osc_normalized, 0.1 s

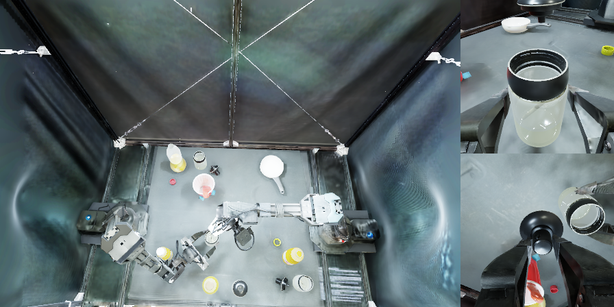R -11 10 185, 0 -1 -100, -67 74 -1, 21. L -54 69 77, 68 -71 -16, -72 -69 -2, 62. Camera -221 8 1250, 44 -1 -90, 3 -100 2

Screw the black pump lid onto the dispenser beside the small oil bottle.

[-0.026, 0.047, -0.012, 0.000, 0.000, 0.000, 1.00, 0.009, -0.003, -0.027, 0.007, 0.002, -0.008, -0.39]
